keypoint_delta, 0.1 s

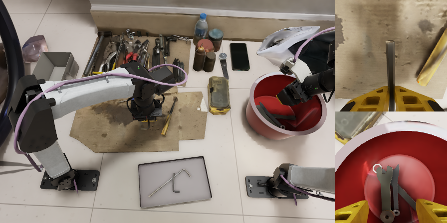R 379 547 348, -26 91 33, 78 0 62, 49. L -83 636 297, -1 100 0, 100 1 4, 6. Camera 722, -2 89 46, 100 2 0

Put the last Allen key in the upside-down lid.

R500500500496500497503500503 L507500492494500499505500500
